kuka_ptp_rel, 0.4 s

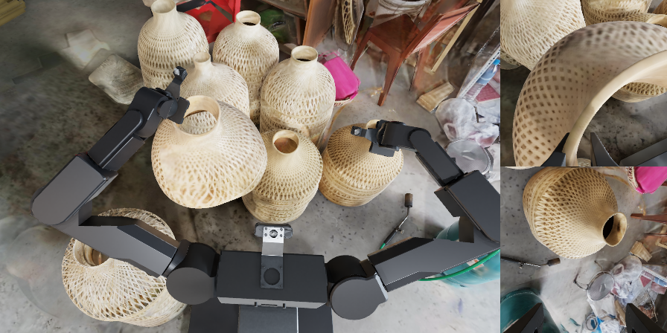R joints -134 60 118 -96 -76 41 73, 461 -339 867, 53 -13 -84, 82 -18 54, 54. L joints -37 -123 71 100 111 17 -75, 435 286 999, 60 -18 -78, -39 -92 -9, 12. Camera -149 46 1683, 51 3 -86, 7 -100 0

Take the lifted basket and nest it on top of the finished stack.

R: PTP_REL {A1 0.17, A2 0.01, A3 -0.09, A4 0.23, A5 0.58, A6 0.29, A7 -0.52}
R: GRIP(55.9)
L: PTP_REL {A1 6.69, A2 5.00, A3 -4.90, A4 0.00, A5 -2.18, A6 1.26, A7 -4.40}
L: GRIP(0.0)
